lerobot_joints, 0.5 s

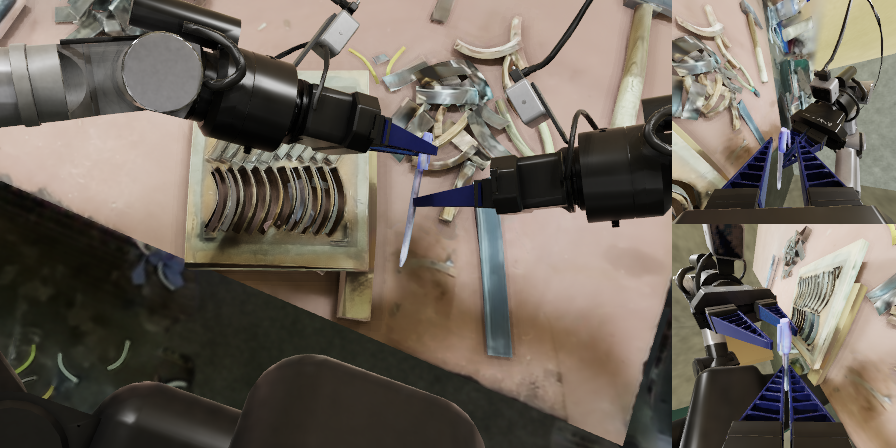R joints 84 -149 -98 -83 -164 75 -99, 349 -55 176, -25 84 -48, 34 -39 -85, 7. L joints 92 142 103 -114 162 21 83, 397 -33 193, 24 -92 -30, -15 -34 93, 35. Camera 141 47 854, 22 -3 -98, 32 -94 10
{"right_j1.pos": 83.5, "right_j2.pos": -149.0, "right_j3.pos": -98.4, "right_j4.pos": -82.5, "right_j5.pos": -164.1, "right_j6.pos": 75.4, "right_j7.pos": -98.9, "right_grip.pos": 7, "left_j1.pos": 91.9, "left_j2.pos": 141.8, "left_j3.pos": 103.4, "left_j4.pos": -113.7, "left_j5.pos": 162.1, "left_j6.pos": 20.5, "left_j7.pos": 83.3, "left_grip.pos": 34}

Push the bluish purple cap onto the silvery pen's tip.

{"right_j1.pos": 80.8, "right_j2.pos": -148.0, "right_j3.pos": -96.1, "right_j4.pos": -78.3, "right_j5.pos": -158.7, "right_j6.pos": 81.9, "right_j7.pos": -96.5, "right_grip.pos": 0, "left_j1.pos": 95.9, "left_j2.pos": 133.9, "left_j3.pos": 107.8, "left_j4.pos": -115.1, "left_j5.pos": 165.7, "left_j6.pos": 27.2, "left_j7.pos": 86.6, "left_grip.pos": 35}
